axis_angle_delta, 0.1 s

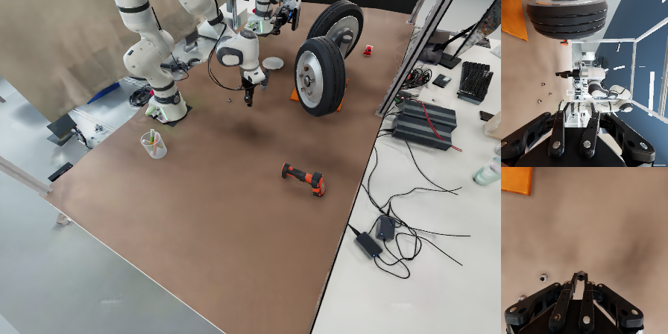R 363 -320 65, -1 0 -100, 31 -95 0, 20. L 283 76 262, 4 -100 0, 1 0 100, 46. Camera 853 -1130 863, -29 48 -83, 87 50 -2

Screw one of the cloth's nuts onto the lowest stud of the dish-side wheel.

right position: -0.2 -0.2 0.3; rotation: -0.63 -0.70 0.33 0.2; gripper: 0.0
left position: 0.0 0.0 0.0; rotation: -0.66 -0.42 -0.62 0.1; gripper: 4.6
